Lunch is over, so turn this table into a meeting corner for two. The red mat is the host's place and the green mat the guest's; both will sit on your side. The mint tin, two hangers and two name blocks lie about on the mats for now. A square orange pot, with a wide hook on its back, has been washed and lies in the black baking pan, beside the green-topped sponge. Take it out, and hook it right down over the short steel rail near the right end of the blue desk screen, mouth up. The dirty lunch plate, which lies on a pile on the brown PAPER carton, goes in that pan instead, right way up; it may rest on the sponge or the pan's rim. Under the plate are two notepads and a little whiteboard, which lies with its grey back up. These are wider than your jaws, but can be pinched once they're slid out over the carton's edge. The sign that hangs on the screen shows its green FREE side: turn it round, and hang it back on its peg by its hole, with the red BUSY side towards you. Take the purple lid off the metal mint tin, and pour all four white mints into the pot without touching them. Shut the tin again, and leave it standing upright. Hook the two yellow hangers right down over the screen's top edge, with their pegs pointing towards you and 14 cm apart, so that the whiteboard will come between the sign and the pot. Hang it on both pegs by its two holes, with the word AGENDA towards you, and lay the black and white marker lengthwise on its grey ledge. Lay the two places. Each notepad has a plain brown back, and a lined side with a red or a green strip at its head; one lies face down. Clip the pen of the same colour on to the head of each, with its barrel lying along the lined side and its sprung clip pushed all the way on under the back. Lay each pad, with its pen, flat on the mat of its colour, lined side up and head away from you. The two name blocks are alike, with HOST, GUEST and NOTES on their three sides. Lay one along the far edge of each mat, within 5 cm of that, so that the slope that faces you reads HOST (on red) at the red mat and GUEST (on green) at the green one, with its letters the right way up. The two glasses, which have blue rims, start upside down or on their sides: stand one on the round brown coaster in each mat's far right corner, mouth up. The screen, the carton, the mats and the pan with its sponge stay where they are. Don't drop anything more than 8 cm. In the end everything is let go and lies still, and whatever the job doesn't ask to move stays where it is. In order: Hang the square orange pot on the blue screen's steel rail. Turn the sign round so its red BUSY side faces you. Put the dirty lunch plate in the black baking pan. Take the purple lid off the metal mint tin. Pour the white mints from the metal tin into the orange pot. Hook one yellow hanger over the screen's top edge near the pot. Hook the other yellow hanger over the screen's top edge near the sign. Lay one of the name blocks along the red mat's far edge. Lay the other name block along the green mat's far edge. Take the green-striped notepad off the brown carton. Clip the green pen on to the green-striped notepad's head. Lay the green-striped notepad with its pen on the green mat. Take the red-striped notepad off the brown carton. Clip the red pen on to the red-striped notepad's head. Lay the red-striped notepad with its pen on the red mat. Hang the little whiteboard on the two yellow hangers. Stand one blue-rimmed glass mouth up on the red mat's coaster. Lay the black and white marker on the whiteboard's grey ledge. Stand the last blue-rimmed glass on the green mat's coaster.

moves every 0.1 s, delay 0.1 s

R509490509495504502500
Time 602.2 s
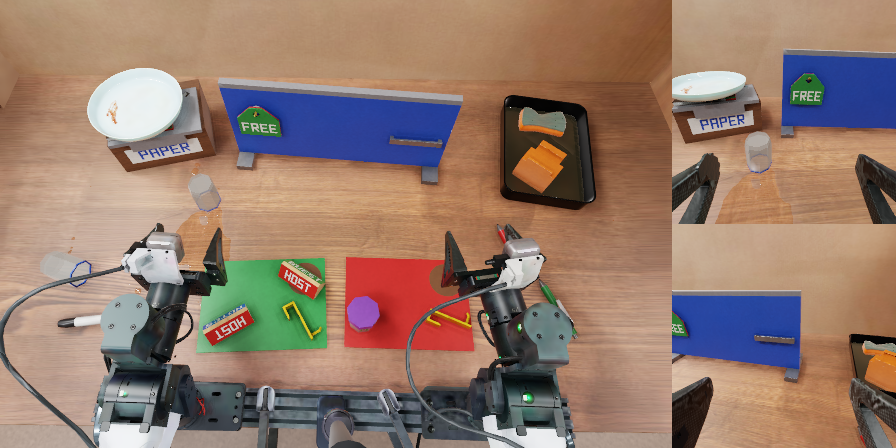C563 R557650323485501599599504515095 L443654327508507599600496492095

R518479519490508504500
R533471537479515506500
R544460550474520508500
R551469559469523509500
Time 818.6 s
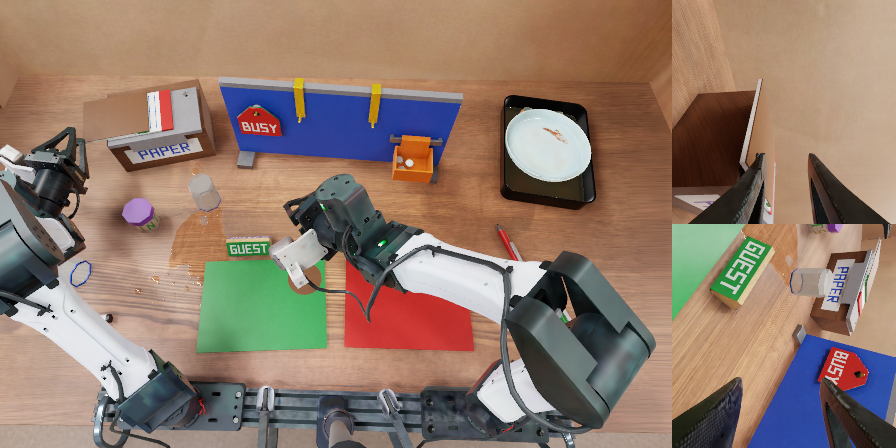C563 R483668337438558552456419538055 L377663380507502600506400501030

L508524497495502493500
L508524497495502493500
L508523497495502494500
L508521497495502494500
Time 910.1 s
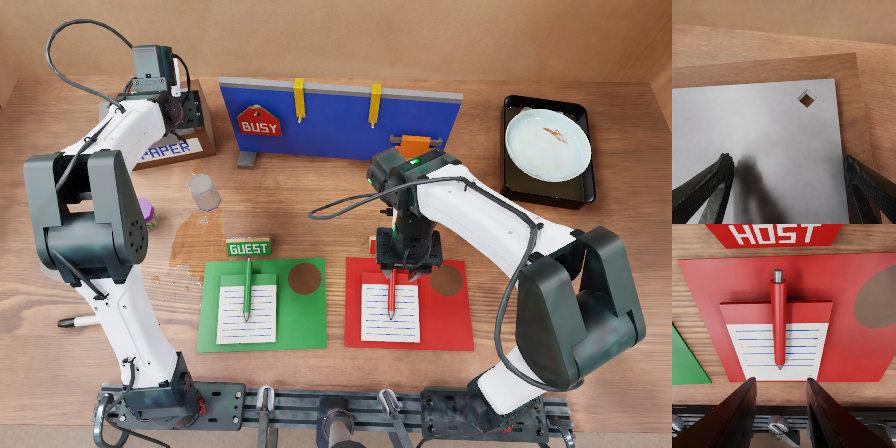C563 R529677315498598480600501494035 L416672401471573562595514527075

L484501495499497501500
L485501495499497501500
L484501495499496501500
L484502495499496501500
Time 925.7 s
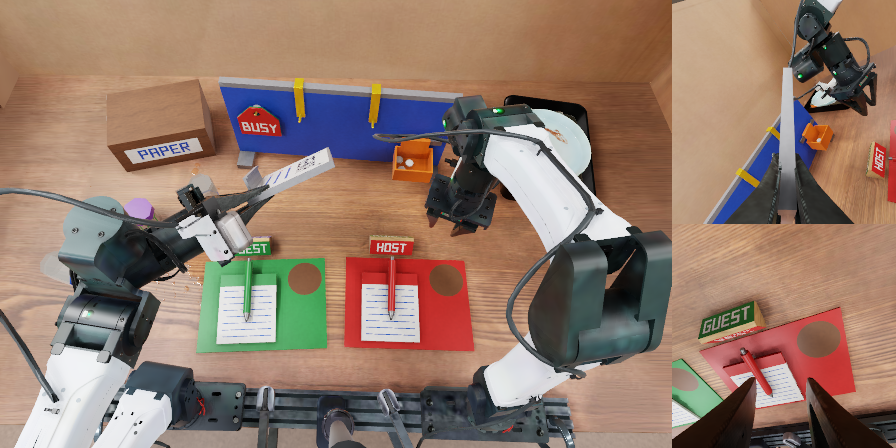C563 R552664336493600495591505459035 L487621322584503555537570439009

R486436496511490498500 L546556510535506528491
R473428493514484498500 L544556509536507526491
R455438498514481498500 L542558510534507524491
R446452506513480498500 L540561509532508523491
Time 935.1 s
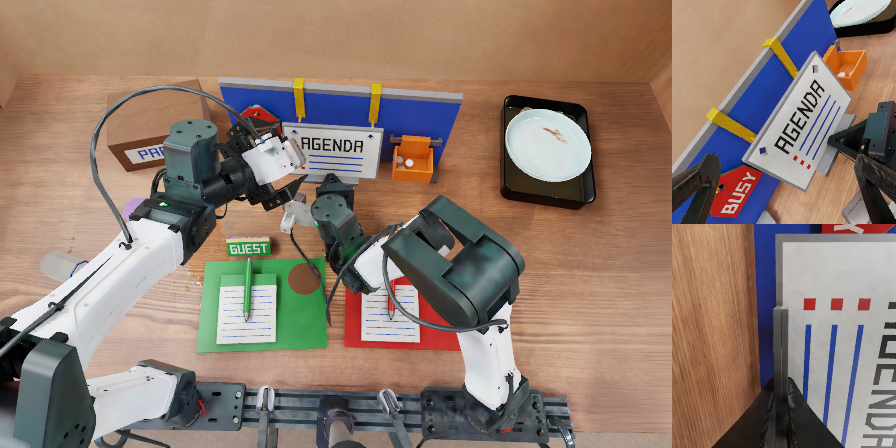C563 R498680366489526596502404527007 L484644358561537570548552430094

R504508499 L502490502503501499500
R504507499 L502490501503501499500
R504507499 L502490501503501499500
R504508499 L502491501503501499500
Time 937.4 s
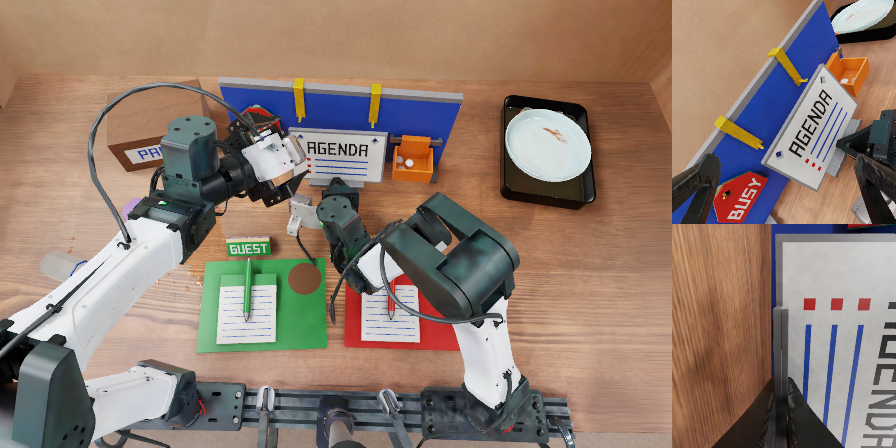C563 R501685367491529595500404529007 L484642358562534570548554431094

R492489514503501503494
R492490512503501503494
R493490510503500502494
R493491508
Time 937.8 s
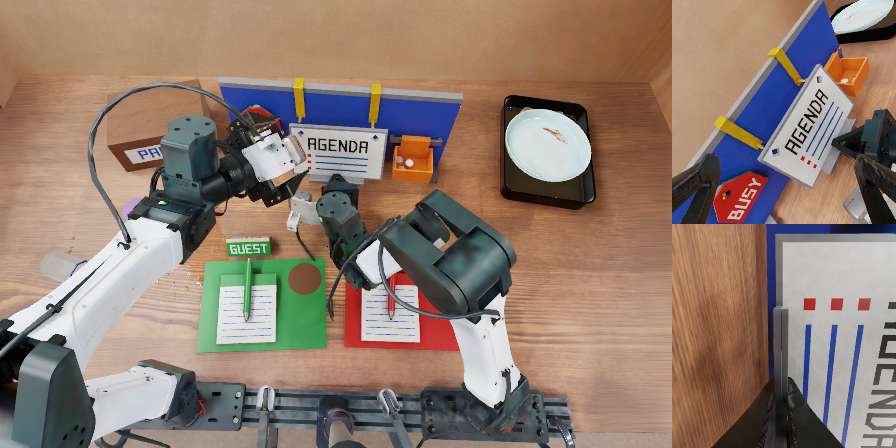C563 R501685369491528596501404528007 L484642358562534570548554431094

R493491507
R493490507502500502494
R493490507502500502494
R494492505
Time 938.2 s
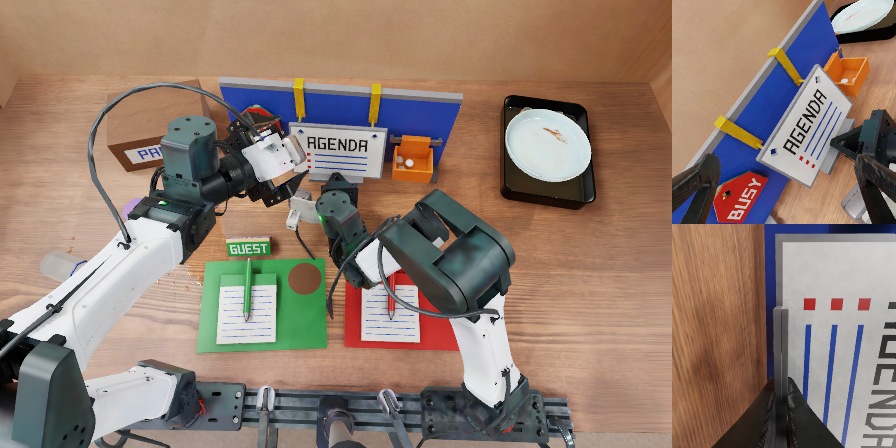C563 R500683370491527596502404527007 L484642358562534570548554431094

R497496503
hold
hold
hold
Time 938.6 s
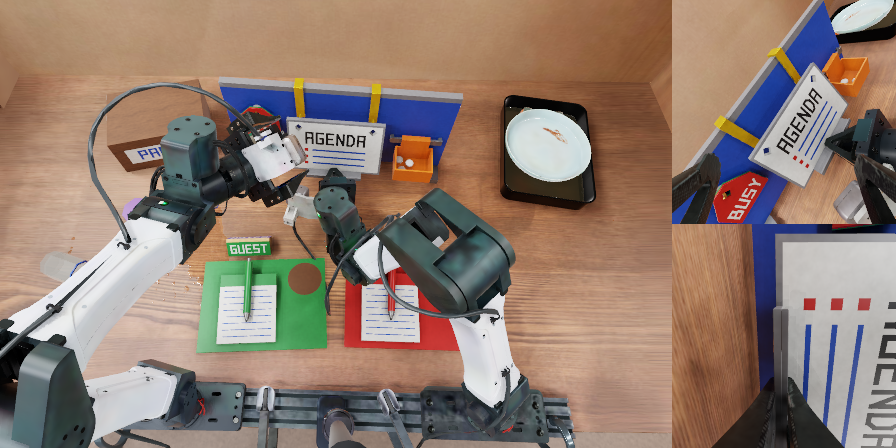C563 R499682371491526596502404526007 L484642358562534570548554431094

hold
R500500502
R500501503
R500502505
R501503506
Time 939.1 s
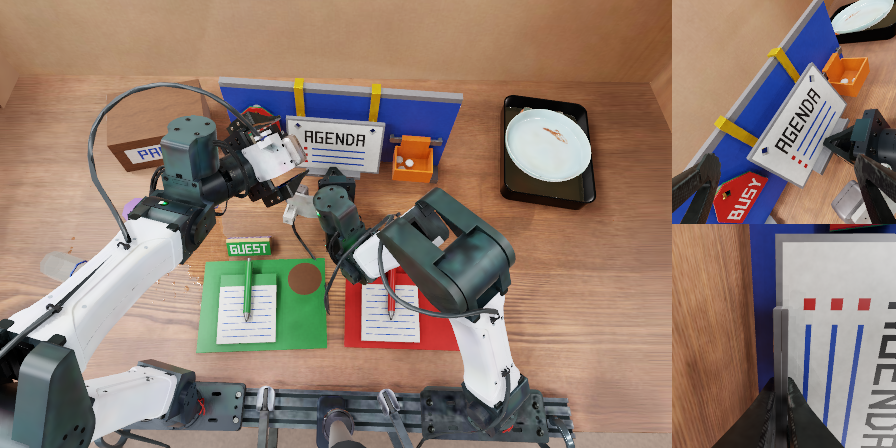C563 R499682372491526596502403526007 L484642358562534570548554431094

R501503506
R501503506
R500503505
R501504505
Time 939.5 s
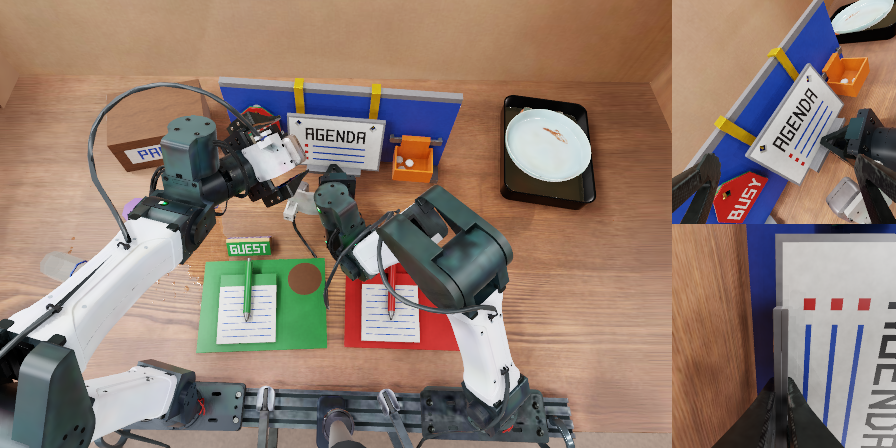C563 R499682374491526596503403526007 L484642358562534570548554431094

R501503506
R501503506
R500503506
R500504505
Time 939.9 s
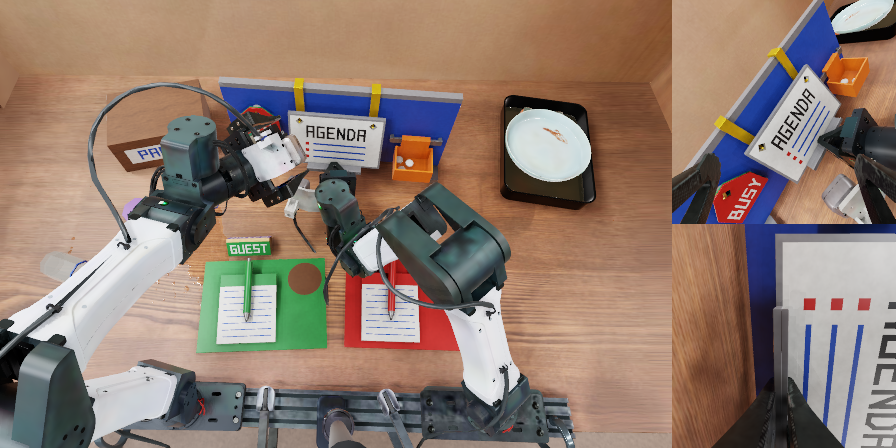C563 R499683376491526596503403526007 L484642358562534570548554431094

R500503504
R501503502
R501502501
hold
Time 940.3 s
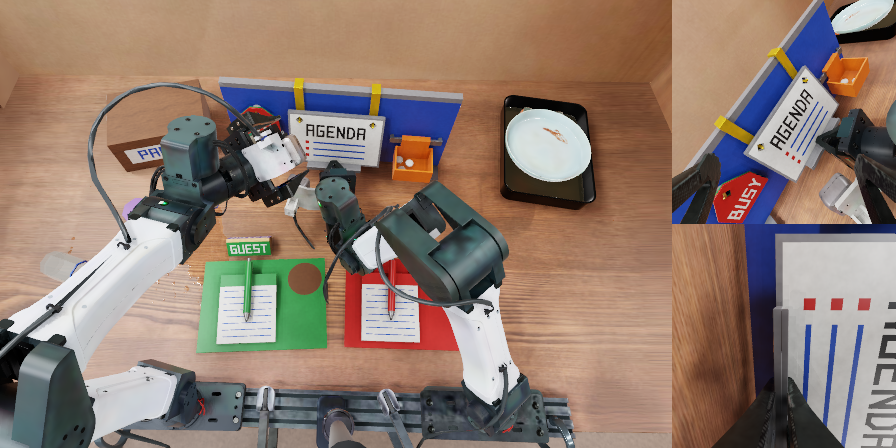C563 R499684376491526596503404526007 L484642358562534570548554431094

hold
hold
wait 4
R500500500500500501520 L484507501495493499500
R500499500500500501520 L468514503490487498500
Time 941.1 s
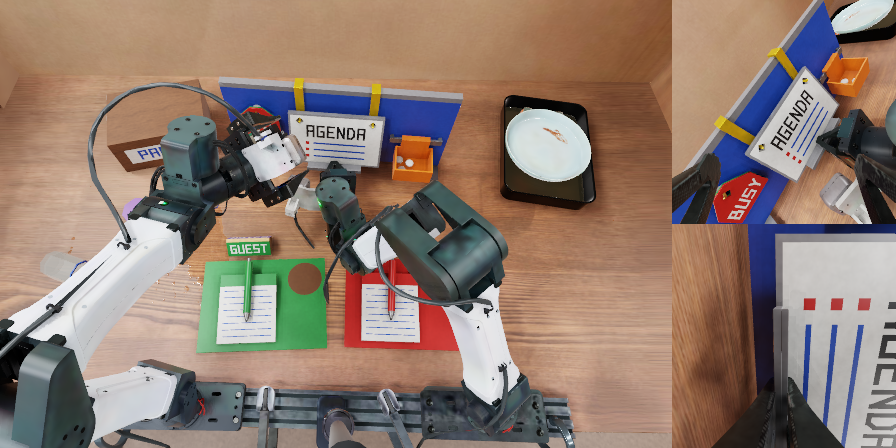C563 R500684377491526596502404527012 L484642358562534570548554431094

R500500500500500500515 L451527500481479497500
L438538499474473496500
L433547498469469495500
L432551498468468494500
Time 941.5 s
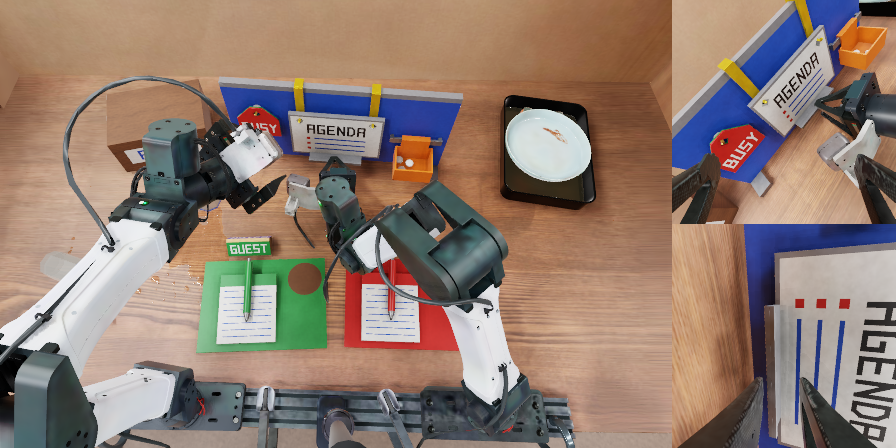C563 R499683377491526596503403526026 L468652357547552572564535432094

L432548499468467494500
L431549498468467495500
R501500488500500501500 L432546496469468495500
R501498476 L433544495471468496500
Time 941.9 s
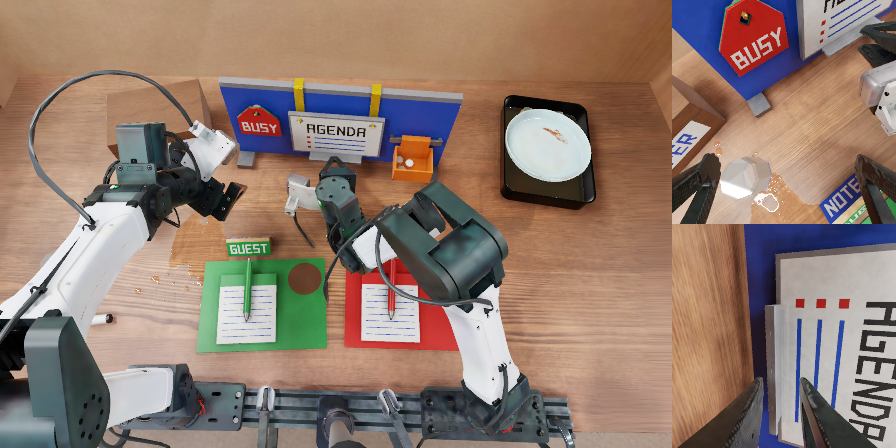C563 R499683377491525596503403525026 L447666357527574562585511449094

R505498466 L446536495476474497500
R506494460 L458529495480479498500
R505485465501502502500 L477516497489487499500
R506484471502502502500 L490507498495493500500
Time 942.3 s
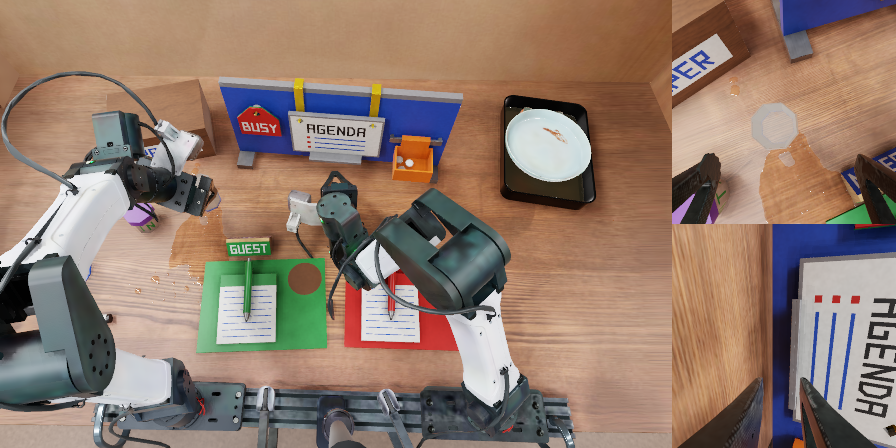C563 R500685367489528595501404528026 L433673357517585551595501468094

R506487481502503502500 L496506497496496500500
R506491487 L496506497496497500500
R505492492 L495507496496497500500
R504492492 L495508495496498500500
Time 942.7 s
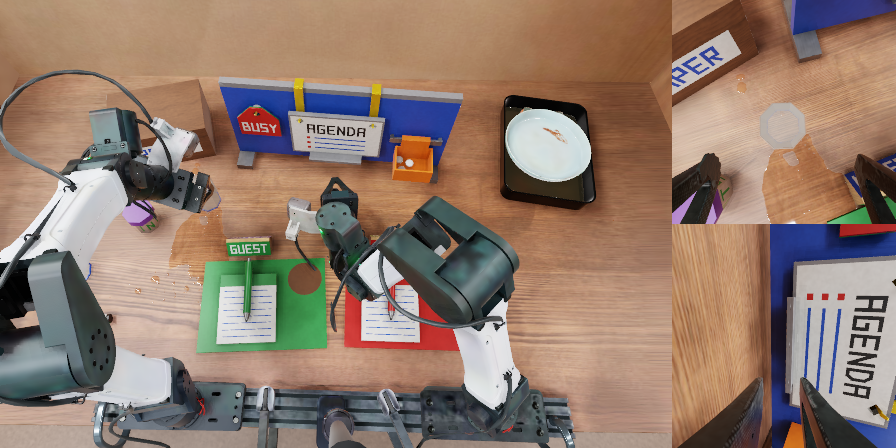C563 R500684364490527596501404527026 L433672358516584551595500469094

R504492492 L495509495496498500500
R503492492 L496509495496498500500
R502493495 L497508496497498501500
R501495497 L497507497497498500500
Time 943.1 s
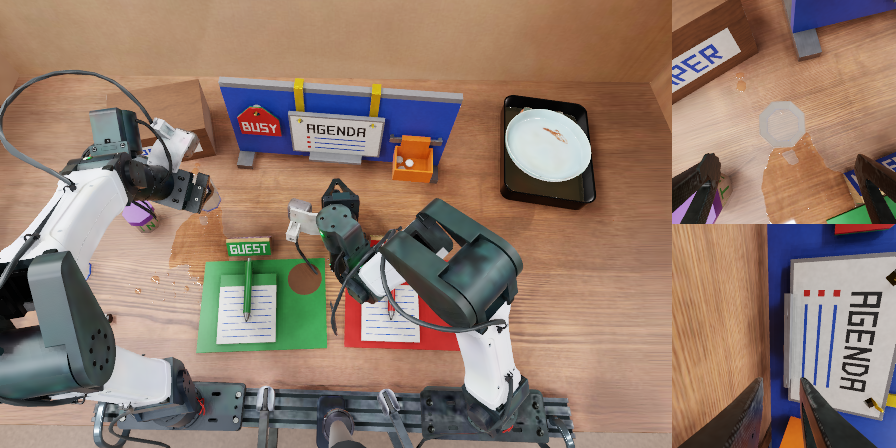C563 R501682363490526596502404526026 L433673357516585550595500470094

R502499498 L498507497
L499505498
L499503499
L499501499
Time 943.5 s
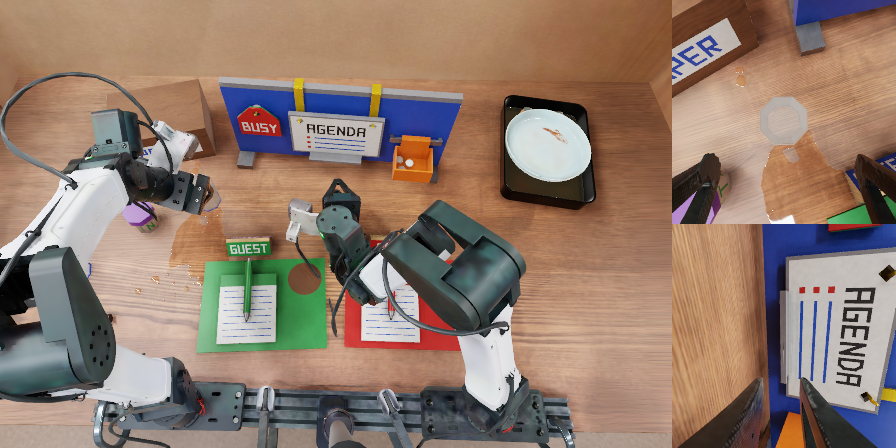C563 R501682362491526596503403526026 L432674357515586549596500471094

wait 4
L507516500498501500500
L514531502497501500500
L514536506
L513533507497499499500
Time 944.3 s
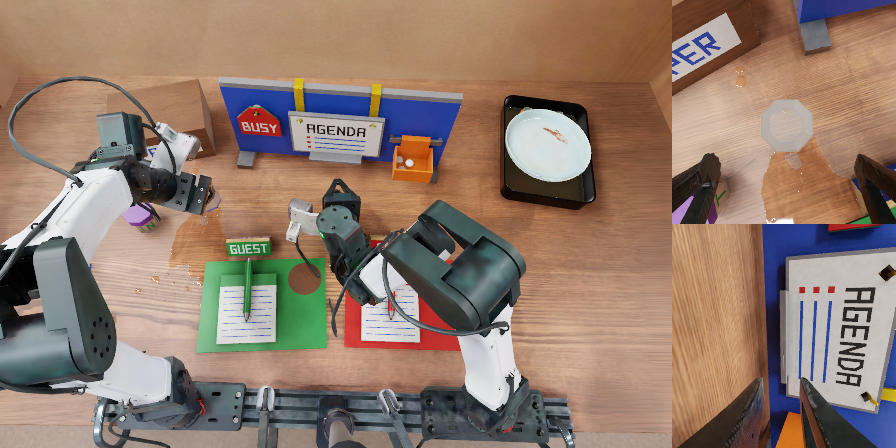C563 R501682362491526596503403526026 L434680358515587547596499471094

L508524510
L507520509
L506519505
L505518504
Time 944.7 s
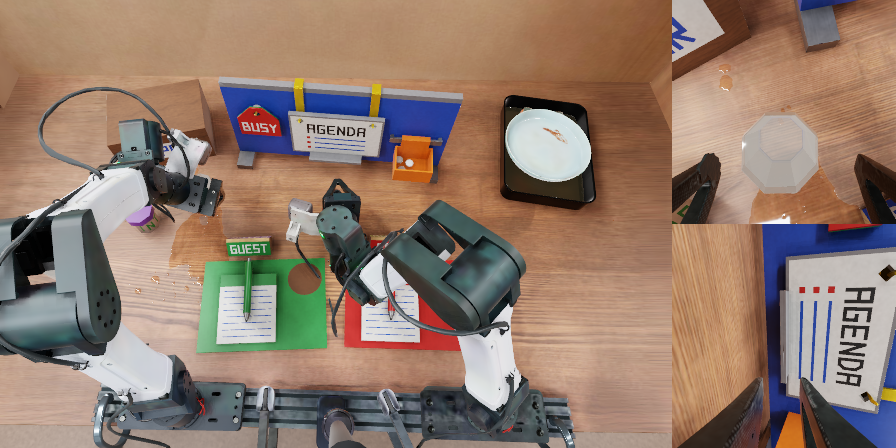C563 R501682362491526596503403526026 L435687362515587547596498473094

L501509506501499501500
L498501508
L498498506
L499496506
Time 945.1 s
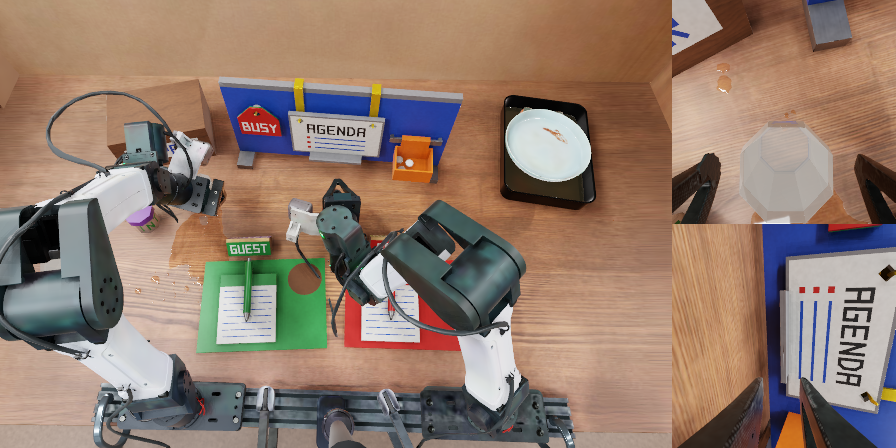C563 R501682362491526596503403526026 L434689364514587547597499474094

L501495506
L502495506
L502495506
L502496505
L501497504
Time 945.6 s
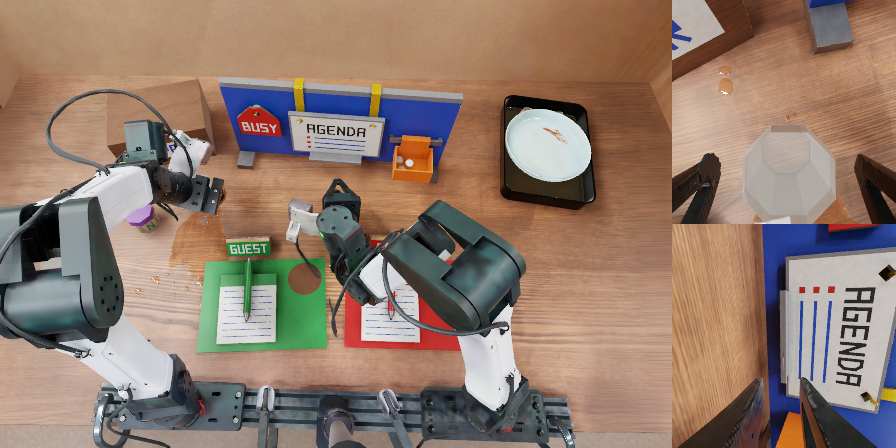C563 R501682362491526596503403526026 L434689364514587548597499474094

L500498502
L501499502
hold
hold
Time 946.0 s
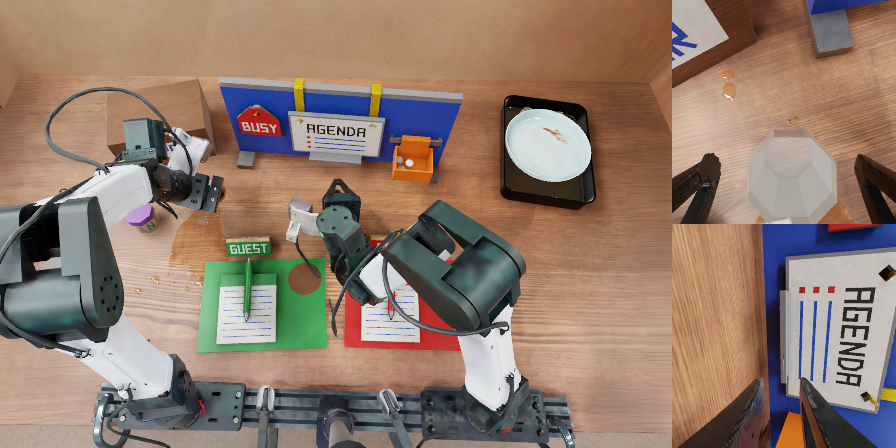C563 R501682362491526596503403526026 L434688365513587548597499474094

L501500500501500500460
L501500500501500500460
L501500500501500500460
L501500500501500500460
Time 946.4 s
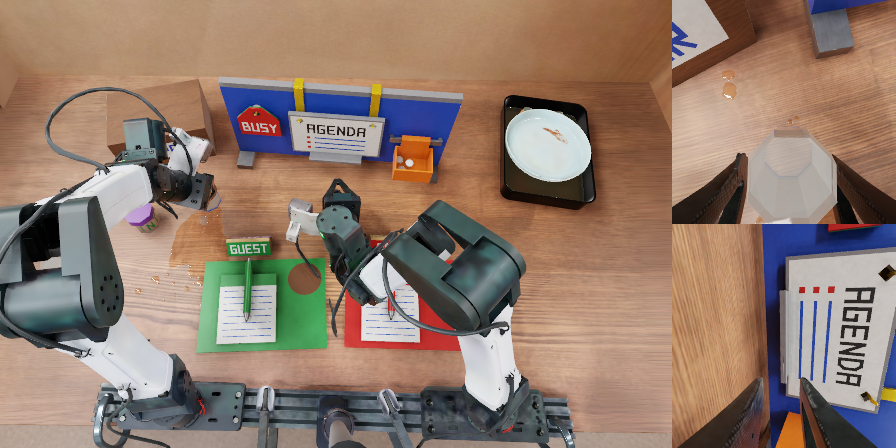C563 R501682362491526596503403526026 L434688365513587548597500474050

L501500499501500500460
L501500499500500500460
L501501498500500500460
L501501498
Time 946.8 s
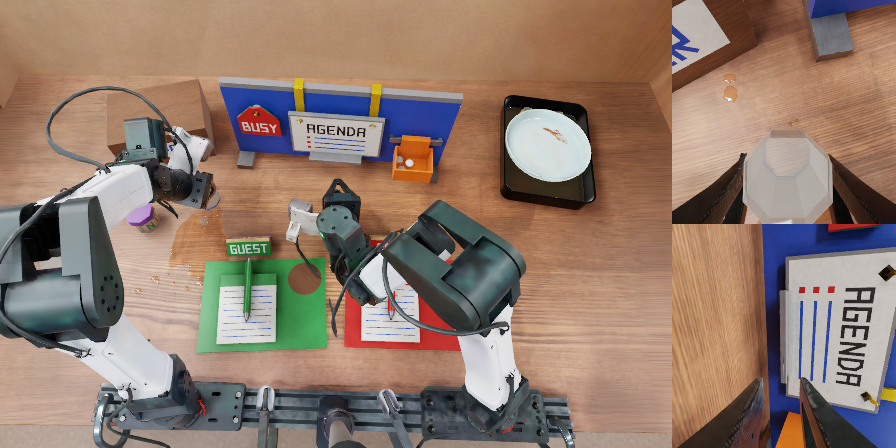C563 R501682362491526596503403526026 L434688365513586549597500474050

L500501498
L500501498
L500500498
L500500498
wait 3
